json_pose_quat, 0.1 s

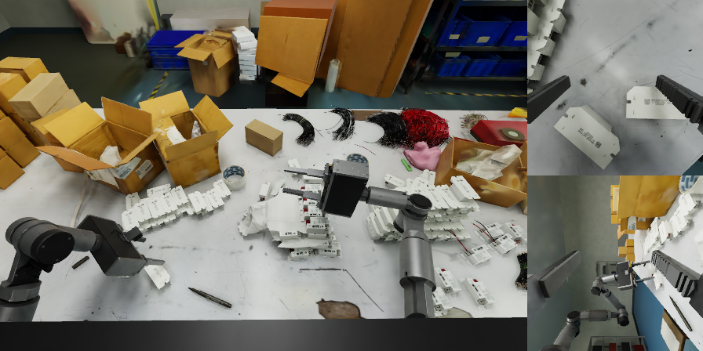R 557 -64 234, 25 97 -1, 1 -1 -100, 76. L 458 317 52, 31 -30 -90, -69 -72 0, 92. Base. Head 0 48. Camera 144 1 716, 67 0 -74, -1 -100 0
{"right": {"position": [0.557, -0.064, 0.234], "rotation": [0.699, -0.704, 0.085, -0.091], "gripper": 0.076}, "left": {"position": [0.458, 0.317, 0.052], "rotation": [0.082, 0.906, -0.362, 0.205], "gripper": 0.092}, "base": [0.000, 0.000, 0.000], "head": [0.000, 0.837]}

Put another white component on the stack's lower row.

{"right": {"rotation": [0.699, -0.704, 0.084, -0.090]}, "left": {"position": [0.456, 0.318, 0.056], "rotation": [0.081, 0.905, -0.364, 0.204]}, "head": [0.000, 0.836]}
